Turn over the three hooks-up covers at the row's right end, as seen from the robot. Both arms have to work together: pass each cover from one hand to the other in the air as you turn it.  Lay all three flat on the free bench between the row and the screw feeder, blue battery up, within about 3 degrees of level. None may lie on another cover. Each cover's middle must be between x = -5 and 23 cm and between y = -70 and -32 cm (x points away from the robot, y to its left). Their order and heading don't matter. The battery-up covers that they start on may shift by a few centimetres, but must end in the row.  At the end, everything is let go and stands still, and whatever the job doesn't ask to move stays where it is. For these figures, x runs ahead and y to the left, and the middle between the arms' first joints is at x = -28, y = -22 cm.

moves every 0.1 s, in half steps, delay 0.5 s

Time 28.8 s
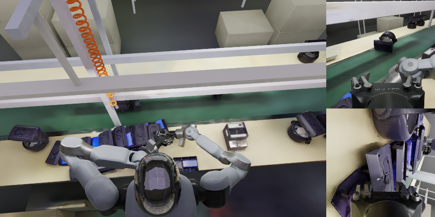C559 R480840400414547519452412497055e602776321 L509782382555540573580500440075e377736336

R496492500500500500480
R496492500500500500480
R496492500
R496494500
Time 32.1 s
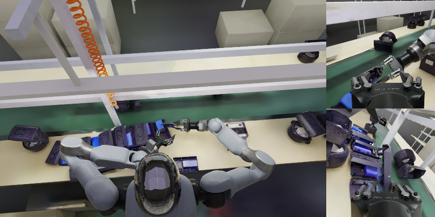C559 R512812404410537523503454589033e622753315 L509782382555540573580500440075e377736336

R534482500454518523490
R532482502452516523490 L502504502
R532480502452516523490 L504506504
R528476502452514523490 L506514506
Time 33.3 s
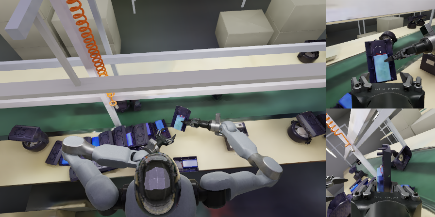C559 R528795406406517530534566567033e626750306 L510784384556540573580500440075e379737337

R504498498 L500506500
L500504500
hold
R504500500
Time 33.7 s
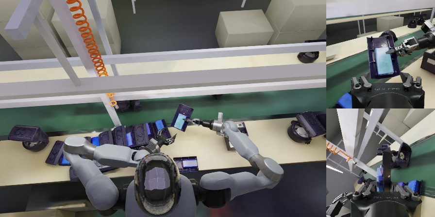C559 R530790407406514531528583548033e627750305 L511787385555540573580500440075e380738337

R504500500
hold
hold
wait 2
L523510518498494500500
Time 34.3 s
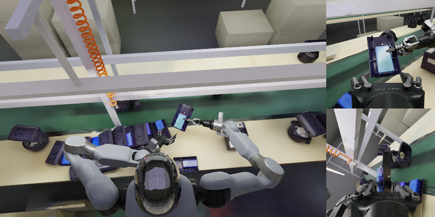C559 R530790406406514531527585545033e627749305 L511787385555540573580500440075e380738338

L548522535498486498500
L553524552500482496500
L542530559500480496500e574560527
L530526556500488498500e549544511
L525524550
L511514541
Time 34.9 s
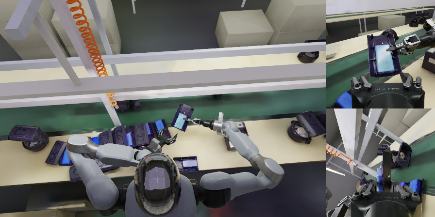C559 R530790407406513531527585545033e627749304 L515789387553540574581499442075e384741340

L508510527
L503504512500498500465
L502500506500498500465
L500500502500500500474
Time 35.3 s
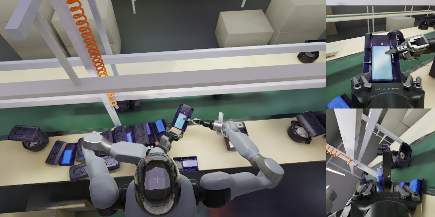C559 R530790406406513531527585545033e627749304 L524794397547539579586497450075e398750346

L502498500500500498487
L502498500500500498487
L500498500500500500487
hold
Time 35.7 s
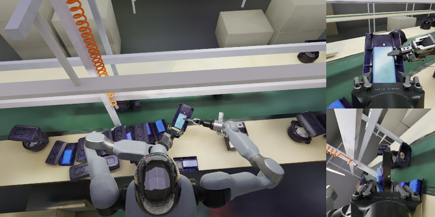C559 R530790407406513531527585545033e627749304 L525796401546539579587497450060e400750347

hold
hold
hold
R500498498500500500516
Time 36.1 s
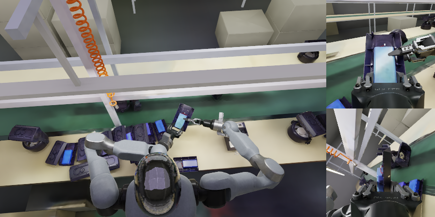C559 R530790407406514532527585545033e627749304 L525796402546539579587497451054e400751347

R500498498500500500516
R508498497500500500513
R518504495
R549502487e517464489
R572500479e521452481
R600496475
R612494469
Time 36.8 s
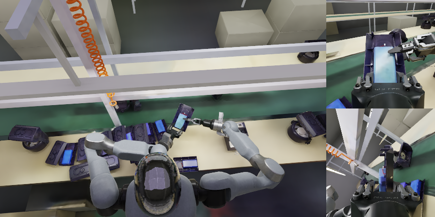C559 R530789406406513531527585545044e627749304 L525796401546540579587497451054e400751347

R584506480517496485500 L502516498498510506490
R545512491534490476500 L505534492493522512490
R522502497540486477500 L505556482489534519490
R524498504542486475500 L512564473486542523490
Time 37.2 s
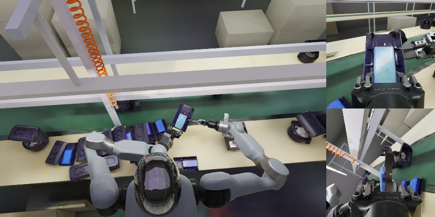C559 R540786403405511531525585546047e630743302 L525796401547540579587497450054e400750347

R526500506542486475500 L518562465486546525490e490468505
R526498508540486477500 L522558463486546527490e505472512
R525498512540488477500 L529552462486544525490
R523498516542488477500 L535546460486546525490
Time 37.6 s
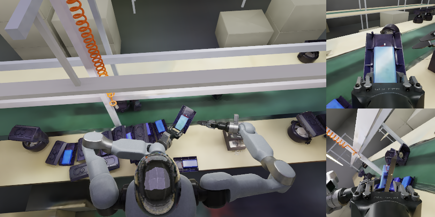C559 R552786398405517527530574560047e632737299 L527801399553545572580500440054e397747347

R519500517542486475500 L533550456486546525490
R515500521542486475500 L531550462488544525490
R507498522542486477500 L526558468486546527490e591442544
R505500522542486477500 L524564472486546527490e607444543
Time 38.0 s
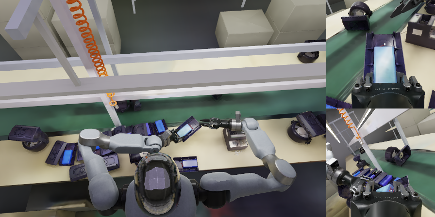C559 R556787398406525523532546583047e632736300 L531814390564563545555505417054e397740349

R501498520535488480500 L512570495495524516490
R499498518531490484500e498510504 L506578502500504506490
R499500514523492487500e498510504 L498568494
R497502510515494491500 L503548490
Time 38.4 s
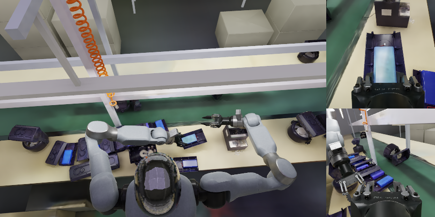C559 R559787401409535522528513595047e632736301 L539824379562577515522502402054e408732357

R500504506508498495500 L502528500
R500500504 L500522498
R504502502 L502512496
R506504502 L502508494
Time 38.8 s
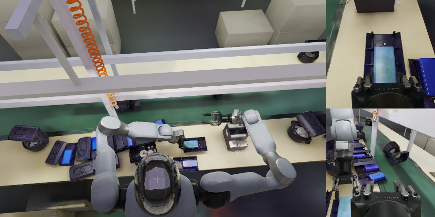C559 R560787404412542523519486597047e632736301 L541838376555583503506500400054e421729361

R506504502 L502504494498500500523
R506504502 L502504494498500500523
R504504500 L502504494498500500518
L500504494498500500505
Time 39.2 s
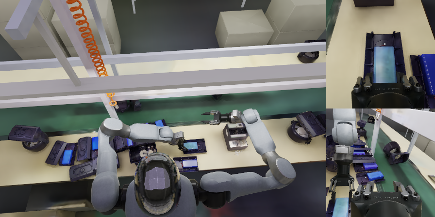C559 R559787405413543524516480597047e632737302 L541843376555583503506500400054e423732361

L500504494
L500502496
hold
hold
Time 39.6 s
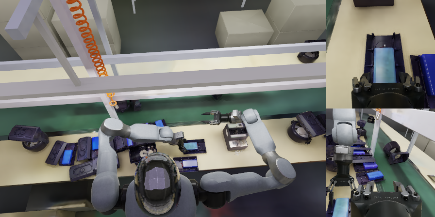C559 R559787405413543524516480597047e632737302 L542843376555583503506500400071e423733361

hold
hold
hold
L488478501
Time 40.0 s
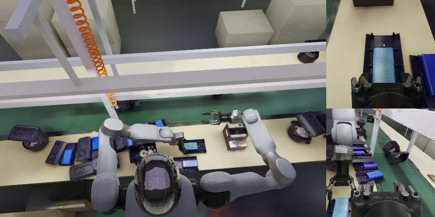C559 R559788405413543524517480596047e632736302 L542844376556583503506499400075e423733361

L478456501
L471420508502496498500
L471400508504492494500
R474510494511496493500 L473388508509476485500
R451520489523492484500 L472390506514464477500
R412532474536482476500 L470394492514462473500
R392540469542476471500 L475394488514462471500e419506456
R376542462542470473500 L470394492512460471500e431510457
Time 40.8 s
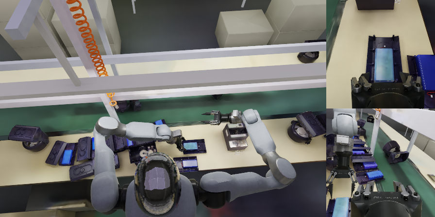C559 R559788405413543524517480596047e632736302 L538836376555583503508499400075e418728361

R374540464542468477500 L464394494514460473500
R374540466541466483500 L456400495514460473500
R374542468539464485500e472570526 L451404491514462473500
R378544470539464489500e464582528 L442428492512466477500e453546449
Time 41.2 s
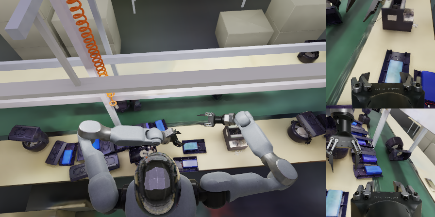C559 R549794404419551528506459591047e632736300 L531812381564571529536506407075e397726353

R375540474538464495500 L443448490509470479500e457548449
R381544476536464496500 L448476493505476484500
R379546476536462498500 L460488491505484488500
R383550480538462505500 L478498495502492494500
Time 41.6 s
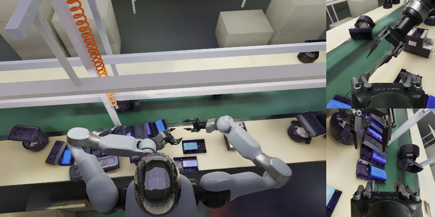C559 R527804399423557528477434572047e630743304 L522791383563554556564505423075e385730344

R385552484538464509500e432580528 L492502495
R404554490530470508500
R416546494525474510500
R442536504519480509500
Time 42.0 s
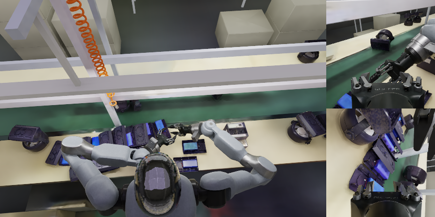C559 R504814395420555523457420541047e621758310 L511782383557542571578500438075e378737336

R456530503513486509500e472508534
R481516509508494505500e490494525
R496508506
R500498506
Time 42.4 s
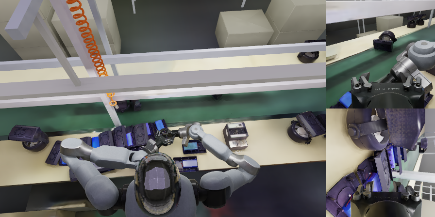C559 R482824392412546515455411506047e609771316 L509782382556541572580499439075e377738335

R498496504
R498496504
R498496504
R498498504
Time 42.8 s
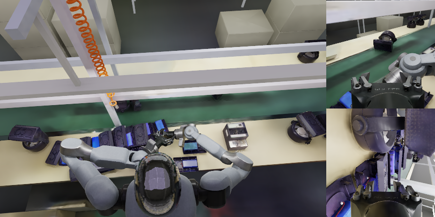C559 R475829392409541511459409495047e604774320 L509782382556541572580499439075e377738334

hold
hold
hold
hold
R480516505
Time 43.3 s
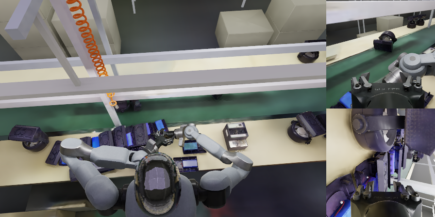C559 R475828392409540511459409494047e604774321 L509782382556541573580499439075e377738334

R459530507498500500500
R443534506
R443534508e459508537
R451526509e470500536
R462522505
R455516507
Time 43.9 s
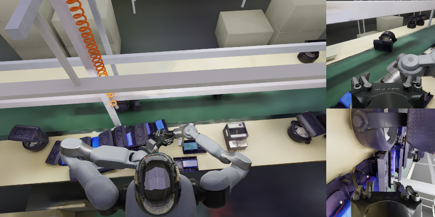C559 R473830393409540511459409494047e601775322 L509782382556541573580499439075e377738334

R446514504
R464504502498502500500e478498523
R488494501494504502500e499488518
R500490500494502502492
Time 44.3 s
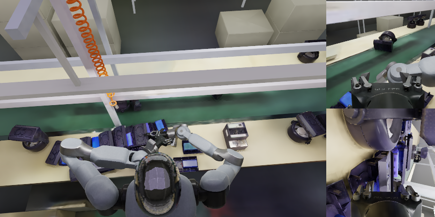C559 R462836395409541511459409495047e594778328 L509782382556541573580499439075e377738334

R500486500494502502492
R498486500494502502486
R498484500496502502489
R496486500498502502476e507486511
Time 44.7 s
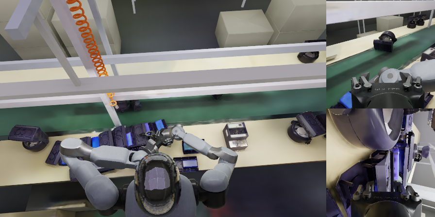C559 R454838395409541511459409497047e588779331 L509782382556541573580499439075e377738334

R496486500498500502480e507484513
R496490498500498502481
R496492500500500502481
R496492500500500502481
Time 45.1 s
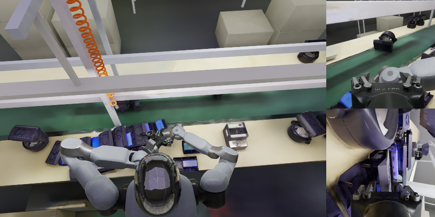C559 R455837396410541511459409502037e589778332 L509782382556541573580499439075e377738334

R496492500
R496494498
R496494498
R498494500
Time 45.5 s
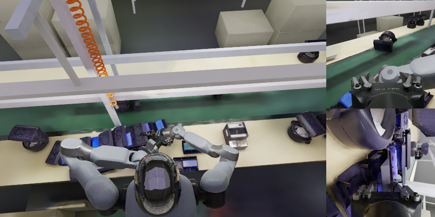C559 R455836396410541511459409504034e590777334 L509782382556541573580499439075e377738334

R498496500
R498496500
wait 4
R510492503
R522488505
R545480513
R565474520
R584460528
R594452530
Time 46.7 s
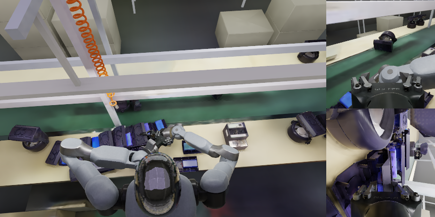C559 R455835395409541511459409504033e590776333 L509782382556541573580499439075e377738334

R606448533e569436491
R614448534e567430488
R590468526482512499490
R561488516460522501490
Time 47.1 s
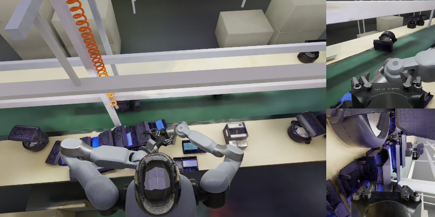C559 R463830397409540510461408504033e596772332 L509782382556541573580499439075e377738334

R544498505454524505490
R547498509454524505490
R550500507453524507490
R549498509453524507490
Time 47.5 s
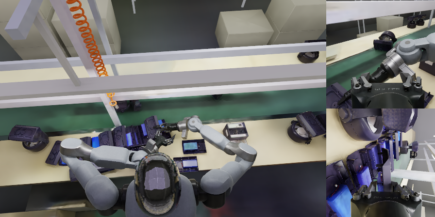C559 R482818402409539511461408507033e608762330 L509782382556541573580499439075e377738334

R550500507453524507490
R550500507453522509490
R548498505453522511490
R550500507453522511490
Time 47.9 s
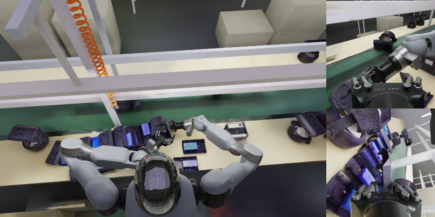C559 R490814403408537512471414543033e613757327 L509782382556541573580499439075e377738334

R550500505453520511490
R550502505453520511490
R548498505455520513490e514502473
R548496505455520515490e512506471
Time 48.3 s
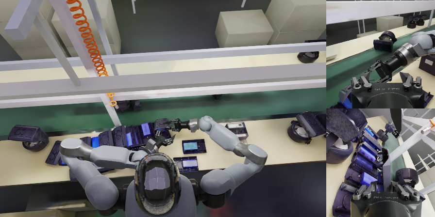C559 R497811403407533515488433573033e617754324 L509782382556541573580499439075e377738334

R548496505453520517490
R548496503453518515490
R548494503453516515490
R546492503455516517490
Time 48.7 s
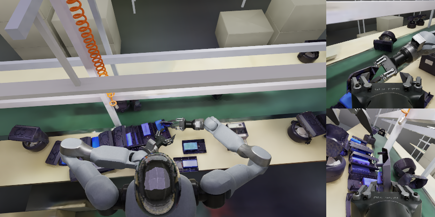C559 R503808404406529518504458591033e619752322 L509782382556541573580499439075e377738334

R546492505455516517490
R544494501453514517490
R544488503453514519490 L502504502
R544486503453514519490e508502476 L504508504
